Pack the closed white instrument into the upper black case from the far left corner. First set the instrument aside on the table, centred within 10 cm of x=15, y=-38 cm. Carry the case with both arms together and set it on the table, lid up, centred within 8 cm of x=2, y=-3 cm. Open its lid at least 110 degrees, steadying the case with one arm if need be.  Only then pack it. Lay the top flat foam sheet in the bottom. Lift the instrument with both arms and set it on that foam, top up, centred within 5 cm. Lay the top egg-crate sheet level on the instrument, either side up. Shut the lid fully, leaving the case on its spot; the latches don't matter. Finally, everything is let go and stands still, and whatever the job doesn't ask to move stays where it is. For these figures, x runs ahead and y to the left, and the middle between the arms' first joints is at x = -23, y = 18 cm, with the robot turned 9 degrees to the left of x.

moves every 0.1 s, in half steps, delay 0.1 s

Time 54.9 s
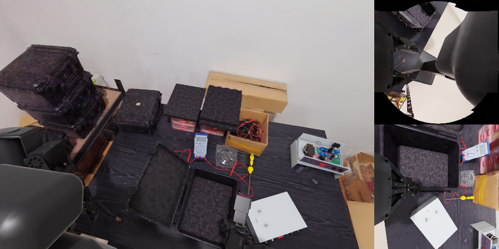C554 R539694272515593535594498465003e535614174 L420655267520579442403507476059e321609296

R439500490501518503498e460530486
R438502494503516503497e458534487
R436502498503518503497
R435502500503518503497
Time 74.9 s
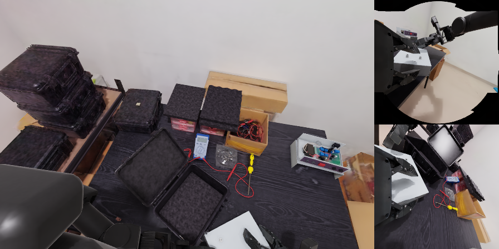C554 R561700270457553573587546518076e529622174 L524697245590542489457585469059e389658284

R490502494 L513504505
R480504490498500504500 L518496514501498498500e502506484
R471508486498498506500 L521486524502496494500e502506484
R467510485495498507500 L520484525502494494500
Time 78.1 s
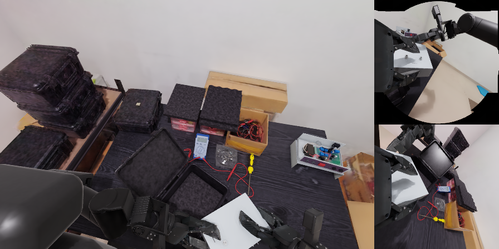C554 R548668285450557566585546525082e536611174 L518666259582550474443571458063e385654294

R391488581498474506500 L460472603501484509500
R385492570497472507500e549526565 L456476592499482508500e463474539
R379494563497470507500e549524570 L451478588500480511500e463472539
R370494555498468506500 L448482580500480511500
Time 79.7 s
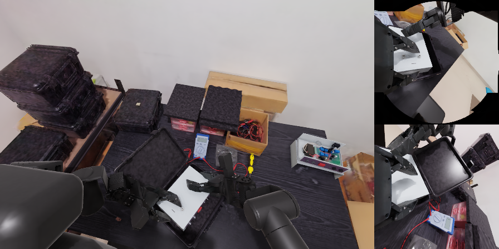C554 R505686315432561541572544553082e560612211 L489685280569570481436545438063e362648298

R470512477494496509500 L512498539509492495500
R481506484496498505500 L509494530508494497500
R487504488497498503500 L503500519505496498500
R492504493497498501500 L500502511503498499500
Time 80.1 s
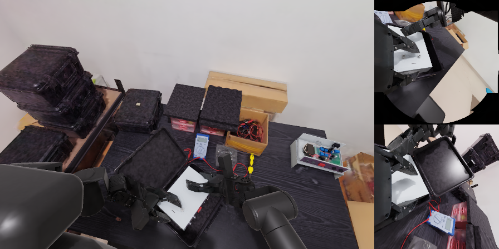C554 R505687316432560542572544554082e559613212 L489686280569570481437546437063e361649297

R497504497e496512498 L496506500502500501500
R500500500499500502500e496510500 L493504497
R502496505 L491502494499498502500
R502494505 L491498494e497494507
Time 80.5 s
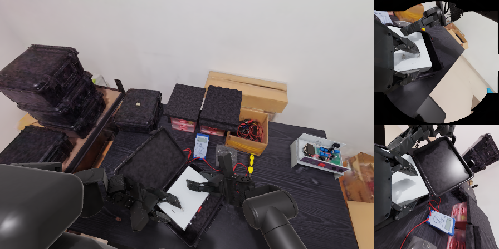C554 R505687316431560541571545554079e559614212 L488686280569570482437546438059e361649297

R504492506 L494496493499500502514e499494508
R503494503 L496496494
L497500497500502500496
L496504494499502502491
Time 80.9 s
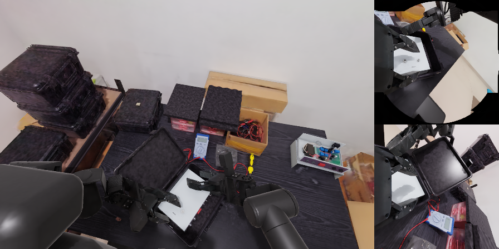C554 R505686317431560541571545554079e559614212 L488685280570570482437547438067e361648298

L495506496499500502492
L496504498
hold
hold
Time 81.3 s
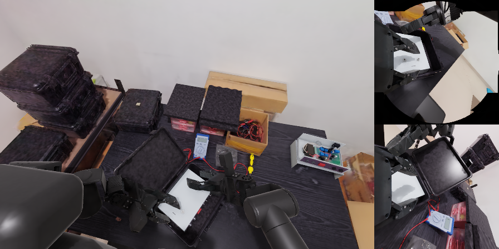C554 R505686317431560541571545554079e559613212 L488685279569570482437546438059e361648298

hold
R500490500 L502494494
R500480500 L507484492
R499462497 L520466482
R497450497 L530450480
R515452521497516501500 L497448481503510510500
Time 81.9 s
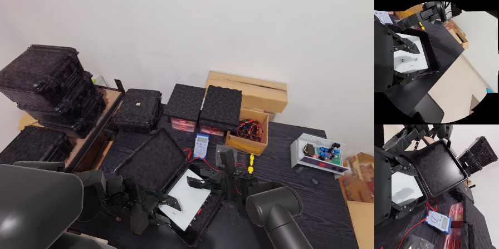C554 R505679317431559541571546554079e560612212 L490681276568571482437545437059e365647300

R531460545493532506500 L457456484504516523500
R550470574491552516500 L431458495505522526500
R565480596489566521500e479558513 L421458493503526525500
R568492599485570526500e476570522 L416460500500528522500
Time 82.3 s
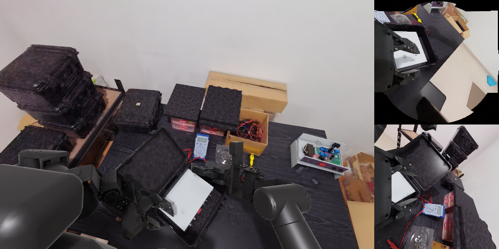C554 R515673330443558559580555523079e558616213 L476674272549582472420530448059e368641308

R562488601485568531500 L416456498497528518500e466438542
R561490598485566533514 L416458500496526516500e451444530
R557494594482564534500 L416456500495526511500
R550494589478560532496 L415464496493524508500
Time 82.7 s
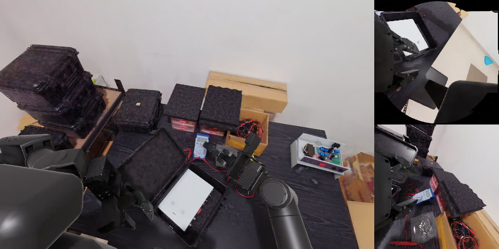C554 R528672349464557574566572477088e554628221 L457667269531586459408516465059e359631313

R544492587476558531490 L414468493491522505500
R540486588473556528490 L411474490487516505500
R534484587472556527500 L410480487485512505500
R528476585471554523500e451538614 L417488486486506503500e408456460
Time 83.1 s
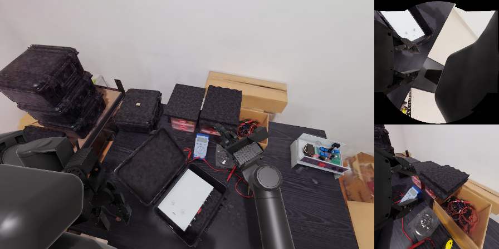C554 R539672365484567572533573440079e547637235 L439662267521583447403509476059e343625309

R521476580471550518500 L422494485488502502500e410450457
R509476562481534514500 L445498493493500501500
R503478545490522509500 L465500495
R502492520495510502500 L486500497
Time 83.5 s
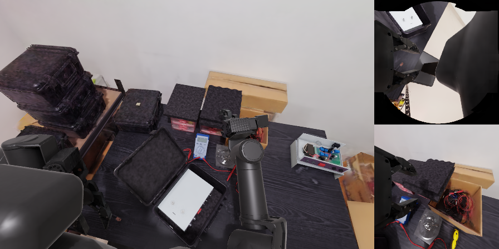C554 R543669376495577563507563423079e541640252 L426662264519579442403506477059e330619302

R496496509
L504496500
R498504499 L504498502
L504498502
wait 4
R497512507493502501500
R497522514487502501500
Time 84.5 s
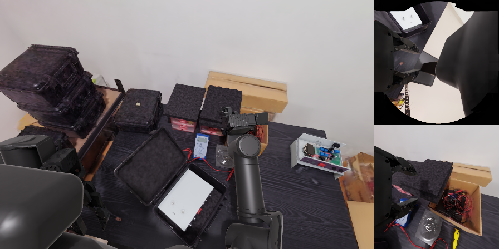C554 R542669377496579562506562422079e539639258 L426661264519579442403506477059e328618301

R501526524478502500500
R507528531473500498500
R503524529481500499500
R502520520489500500500
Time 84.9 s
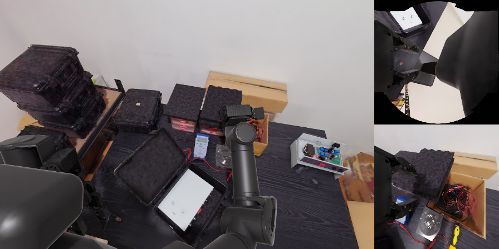C554 R543676382497587549506549413079e537635267 L426661264519579442403506477059e328618301

R503522510e505482515
R501518507e510488502
R507512499
R506510496
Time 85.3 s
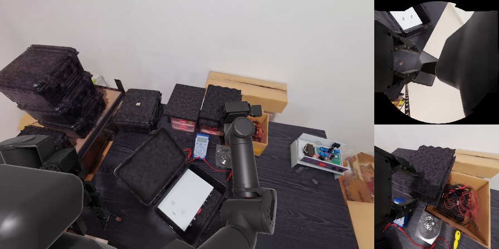C554 R542678384496588548506548412079e537632270 L426661264519579442403506477059e328618301

R504508495
R504508495
R504508495
R504506491504498500489
R503502488508496501489
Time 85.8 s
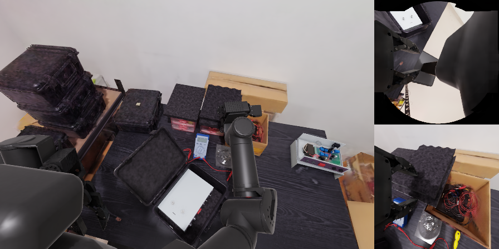C554 R542678384496587549507549413078e538633268 L426661264519579442403506477059e328618301

R499502482513494501483
R496504479516490502487
R495506476521488502484
R497508475523488503489
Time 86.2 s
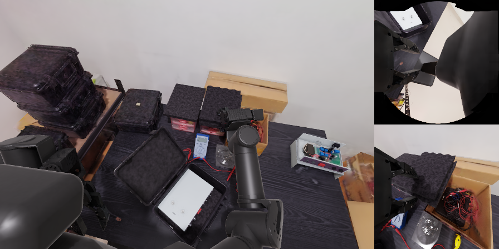C554 R542676382491579560511561421060e541635260 L426661264519579442403506477059e328618301

R495508474528486505486
R495508474532484507490
R495510474535482510489
R495510474537480511492
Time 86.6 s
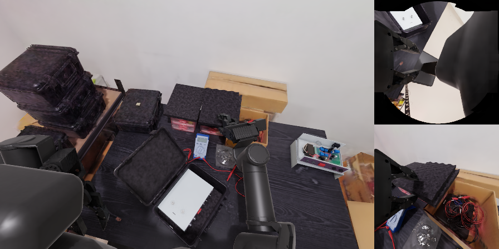C554 R540675380480561576516579441047e544638248 L426661264519579442403506477059e328618301

R501512477536480513492
R502512479536480513495
R504512484531484513500
R503512486525486512500
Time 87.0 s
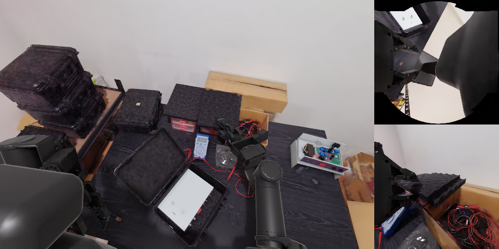C554 R538675376463535586514594468040e546638242 L426661264519579442403506477059e328618301

R503510493512494507500
R504506500
hold
hold
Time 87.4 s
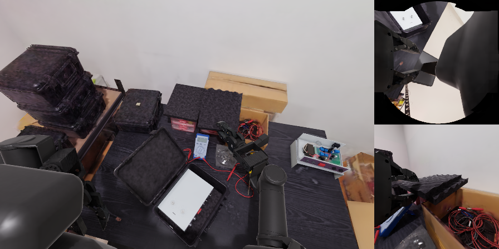C554 R539676376459529587512596473040e546637243 L426661264519579442403506477059e328618301

hold
hold
hold
hold
R498490495515500517467
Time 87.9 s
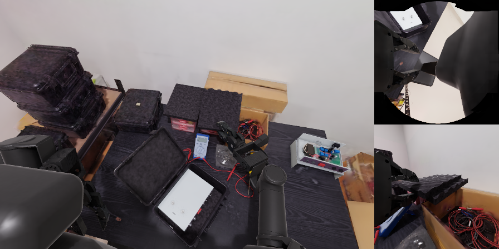C554 R539676376460529587512596473040e546638243 L426661264519579442403506477059e328618301

R494478489531502536467
R496486490527502524476
R495500491518500503489
R495482491512500498492
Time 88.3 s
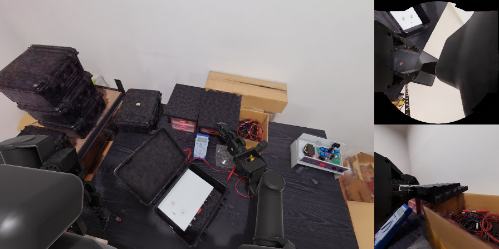C554 R538672375457507590498600492016e544640242 L426661264519579442403506477059e328618301

R496466490509500499492
R494440478512500498493
R493422469514500497490
R488430445512504496490
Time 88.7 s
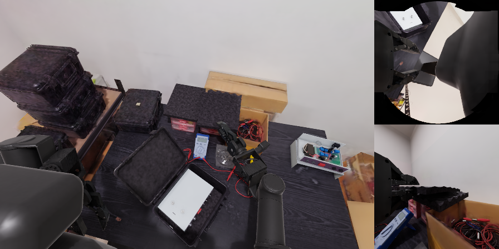C554 R537663371458501591499600499015e544641234 L426661264519579442403506477059e328618301

R483444426510508497490e487512393
R473468396504512500490e467514363
R474478379502516501490
R471488365500518500490
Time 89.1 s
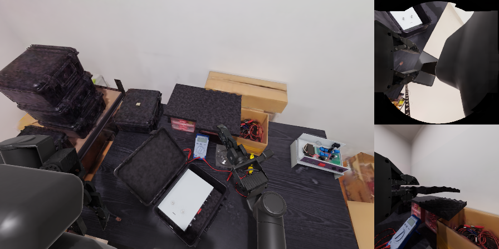C554 R533654354466498594501600503015e539641212 L426661264519579442403506477059e328618301

R470488362500520500490
R463492364498520504490
R459494369500518506490
R447502377499516508490e373466388
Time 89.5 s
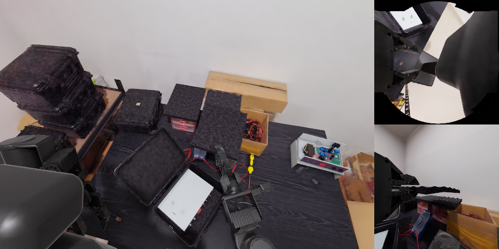C554 R528653331478498598501600503016e524639186 L426661264519579442403506477059e328618301

R437510384499514513490e374452401
R424514389500512515490
R416522392500510517490
R414522394499510519490e412400434
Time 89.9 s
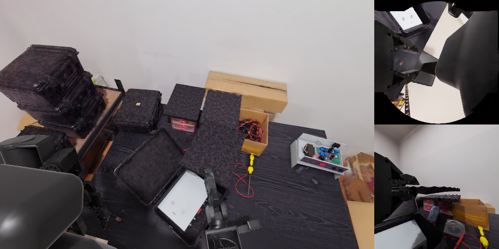C554 R513656305489496599493600503017e499627166 L426661264519579442403506477059e328618301

R416522394498512521490e430388443
R414524394496510520490
R416526394496512520490
R423522404497512518490
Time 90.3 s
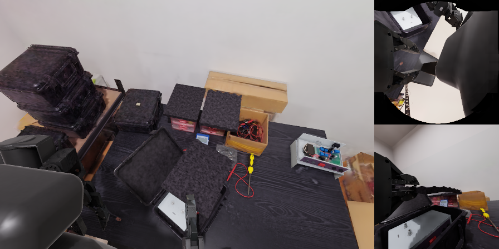C554 R497661285497496600481598504018e484608157 L426661264519579442403506477059e328618301

R429522409498510516490e481420488
R449516434499508513490e513446490
R462512456498504510490
R482502482
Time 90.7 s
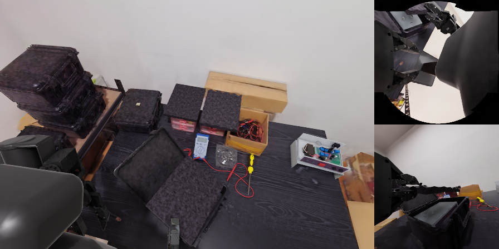C554 R486665271503497600473596504018e479597155 L426661264519579442403506477059e328618301

R496498494e512496498
R502496501e513500499
R499494502
R499494502
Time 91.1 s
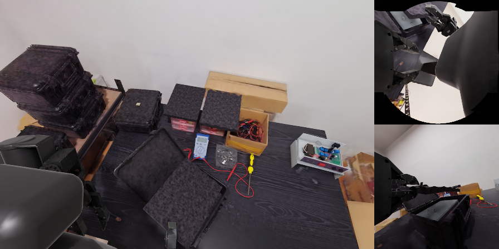C554 R485665270504498600473596503018e480595155 L426661264519579442403506477059e328618301

R501494503
R501496503
R499496502
hold
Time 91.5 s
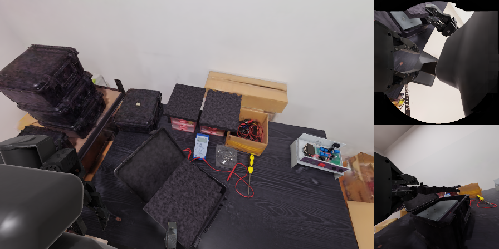C554 R486665270504497600472596504018e481595155 L426661264519579442403506477059e328618301

hold
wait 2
R502506501497500501490
R503512503495502502490
R504526506488506504490e525502497
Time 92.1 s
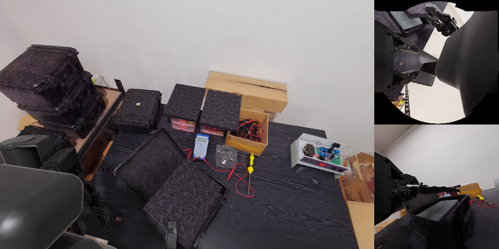C554 R486666270504499600472596502018e481595155 L426661264519579442403506477059e328618301

R507534509483510506490e529504499
R502538512476504505490
R505538515471500501490
R511536515464496498490e540486497
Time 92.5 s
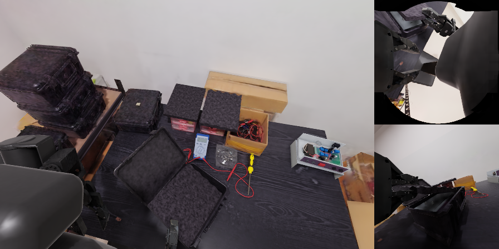C554 R487674273507516598469594487018e486595154 L426661264519579442403506477059e328618301

R517536516460492499490e560486496
R508526516461490512490
R513520516461494521490
R512510513474498515490e557500504
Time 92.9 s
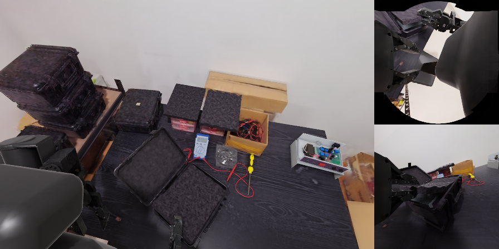C554 R489681275500545589463583458018e494593154 L426661264519579442403506477059e328618301

R511504511486498507490e550506505
R498506504491498505490
hold
hold
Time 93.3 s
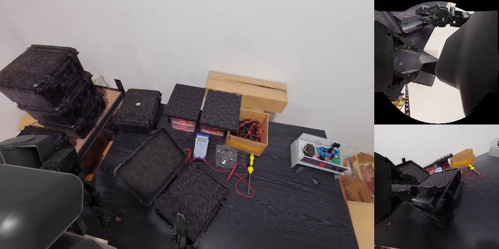C554 R490682277498551586461579453018e500594155 L426661264519579442403506477059e328618301

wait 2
R502500501500500500505
R502498501
R505494504500500500514
R506492507500500500509
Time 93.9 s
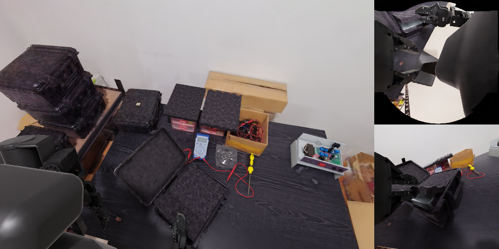C554 R491681277498551586461579453019e501593155 L426661264519579442403506477059e328618301

R500486496500500500512e514482502
R494482483501500498507e514464502
R486478466500498500505
R481478456
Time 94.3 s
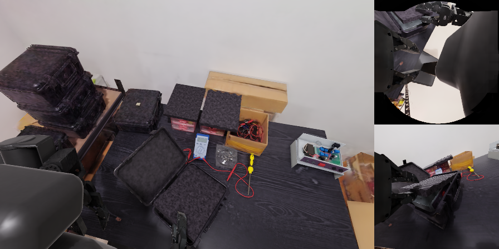C554 R490678275498550587461579454031e502587155 L426661264519579442403506477059e328618301

R482464460
R486450471
R493442484
R497446492
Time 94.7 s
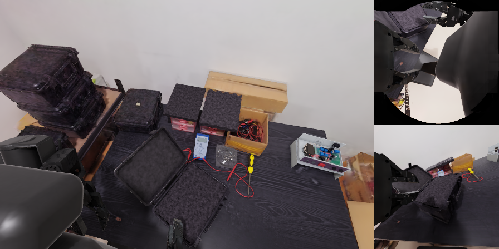C554 R488670270498550587461579453032e503574156 L426661264519579442403506477059e328618301

R499468497
R499490497
hold
hold
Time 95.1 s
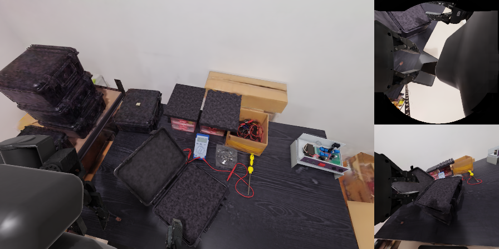C554 R488665269497551586461579452032e503567158 L426661264519579442403506477059e328618301

hold
R497498507506494490500
R496498516514488482500
R493498532527478466500
R489498547539470451500
R489496558542466446500
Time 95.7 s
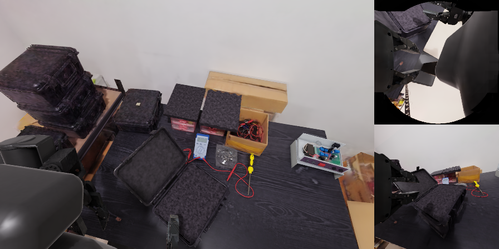C554 R486664275494536593489593464032e502578156 L426661264519579442403506477059e328618301

R490496563542466446500e517618496
R490488572542464446506e531618508
R488486577541462443506
R490476589539462442509
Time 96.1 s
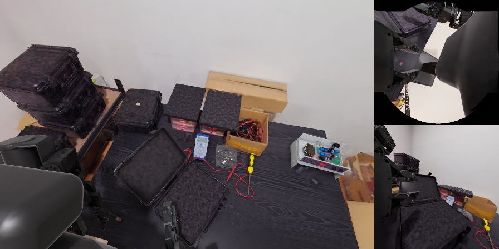C554 R483662288478514597533594494036e506600158 L426661264519579442403506477059e328618301

R489472597537462442507
R490464610535460441510
R489458621533458440507
R489448627533456440508
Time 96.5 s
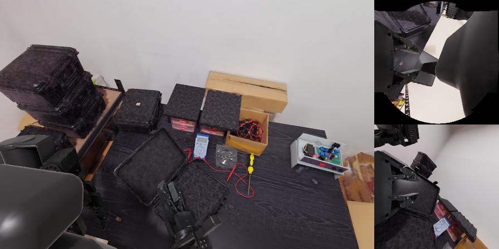C554 R480657308455506589564571527046e521621171 L426661264519579442403506477059e328618301

R489446627533456440506
R488450618536456439500e603558656
R487454611538458440500e586536660
R487462596535462445500
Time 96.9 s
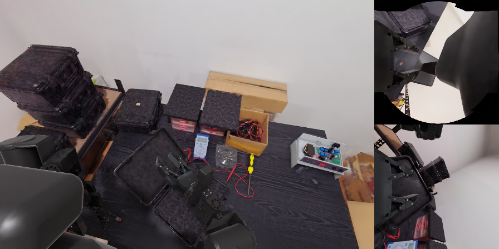C554 R476649330433511573572532561051e541633197 L426661264519579442403506477059e328618301

R486470581532466448500
R493480555522476462500
R496484535514484476500
R498494516506492490500
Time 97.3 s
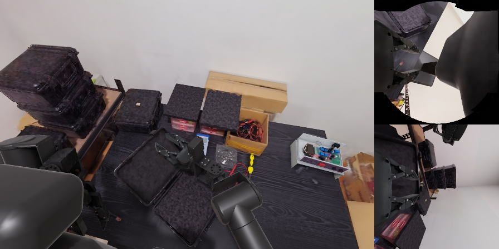C554 R474645341424520562564501577051e549633217 L426661264519579442403506477059e328618301

R501498507
hold
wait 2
R497502507
R490504513
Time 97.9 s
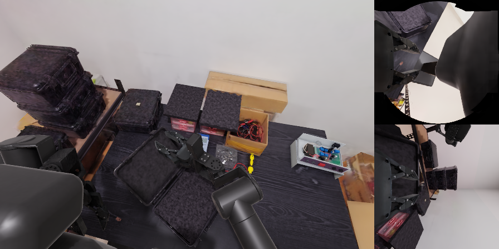C554 R474645342424520562563500578051e549634220 L426661264519579442403506477059e328618301

R477510525501502503500
R468514537503502503500
R463514537501502503494
R465508533501502503494
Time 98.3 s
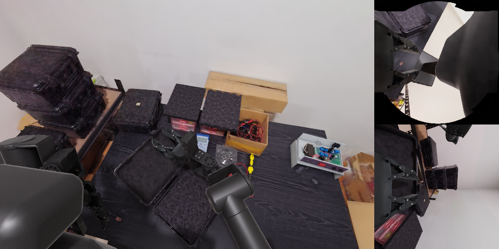C554 R468648348424519563564500577050e546639225 L426661264519579442403506477059e328618301

R474504522502500501488
R483502515500500500491
R494502509500500500488
R498500504500500500488
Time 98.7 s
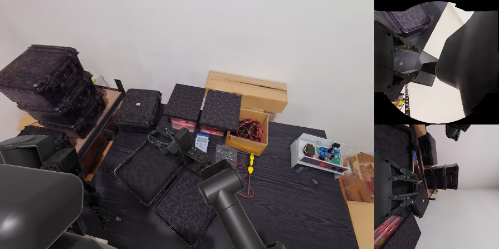C554 R465648351424518563564499577038e544642229 L426661264519579442403506477059e328618301

R499500502500500500488
R501500503500500500488
R501500503500502500488
R503500503500502500488
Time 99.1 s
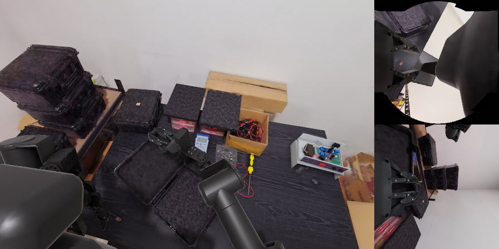C554 R464648351424518562563500577024e544642229 L426661264519579442403506477059e328618301

R503500503500502500488
R502500501500500500494
R502500501500500500494
R502500501500500500494
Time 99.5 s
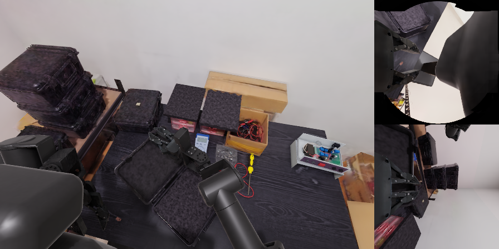C554 R464648351424518563564500577024e544642229 L426661264519579442403506477059e328618301

R500500500500500500504
R507492494
R513484490
R530464473502500501500
R544448460
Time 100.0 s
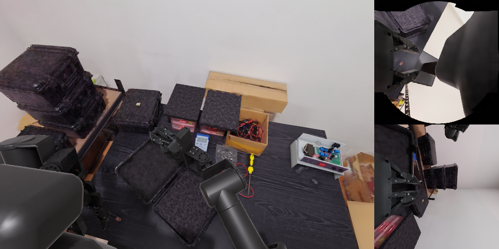C554 R467645349424518563564500577024e546639225 L426661264519579442403506477059e328618301

R565440442504500502500
R576440431e527446414
R585452424504500502500e509452400
R588462422
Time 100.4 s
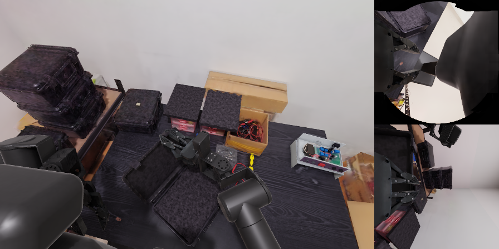C554 R482634337424516563564500577024e550630211 L426661264519579442403506477059e328618301

R592478419
R592488419
R592504419498502499500
R591516420497500497500
